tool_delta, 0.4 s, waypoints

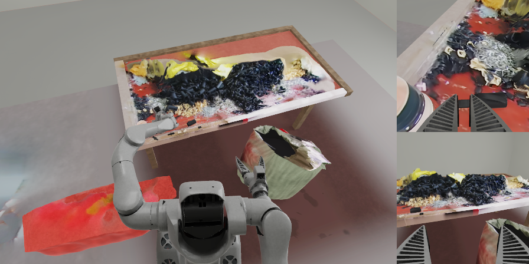R 273 1085 555, -3 36 93, 100 0 4, 119. L -276 1264 929, -40 74 55, 81 -1 59, 19. Camera 1320, 1 83 55, 100 -1 0

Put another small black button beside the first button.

R500500500500500500499 L424598428490500511490
